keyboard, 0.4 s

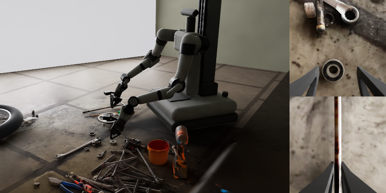R -258 868 2145, -40 89 -23, -50 0 87, 11. L -195 838 1600, -50 87 7, 10 -2 99, 54. Camera 887, 0 34 94, 100 0 0

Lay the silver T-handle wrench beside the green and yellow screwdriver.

R> r1 s1 x11 L> a1 r1 w1
